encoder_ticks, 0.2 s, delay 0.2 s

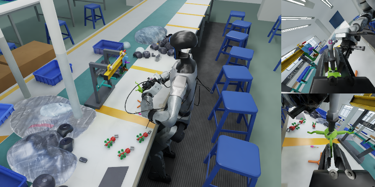R joints 3 -37 36 -43 -3 13 11, 212 10 136, 59 79 -14, 77 -51 39, 6. L joints -10 73 -33 -21 -18 -51 -16, 182 38 213, 16 -98 15, -69 -22 -69, 12. Camera -34 966 893, 22 -75 -63, -96 -28 0
2081,1631,2463,1555,2018,2192,2168,6,1931,2883,1673,1814,1848,1466,1863,12

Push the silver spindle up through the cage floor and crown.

2091,1620,2460,1517,2021,2220,2171,0,1931,2885,1672,1807,1846,1465,1861,0
